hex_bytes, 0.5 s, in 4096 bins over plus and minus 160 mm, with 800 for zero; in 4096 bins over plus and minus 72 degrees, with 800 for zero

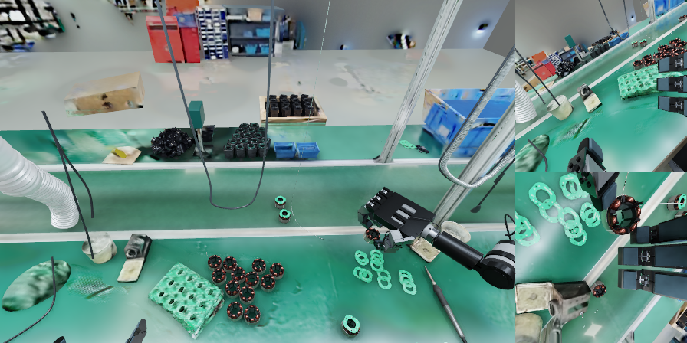R 388 689 473, 18 98 9, -2 9 -100, 32, tips -112 -63 132, -115 -119 131, -77 -120 128, -53 -137 122. L -408 678 176, -29 35 89, 95 3 30, 114, tips -111 41 144, -161 175 130, -136 197 130, -109 215 122. Base. Camera 819, 0 66 75, 100 0 0

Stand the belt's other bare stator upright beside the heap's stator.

8AA97086E78983C849BAD800800800800800800800800800800800800800800800800800800000800800800800800800800800800800800800800800800
